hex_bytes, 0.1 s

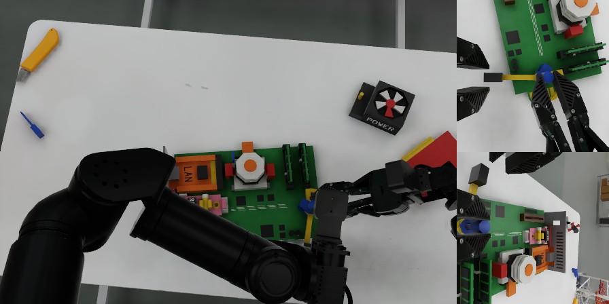R 178 1074 239, -86 51 -6, -6 0 100, 18. L 152 1056 136, 4 97 25, 99 0 -16, 24. Camera 1158, 0 95 31, 100 0 0

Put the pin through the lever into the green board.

7E67FF817800800800F76800800800800800800C46
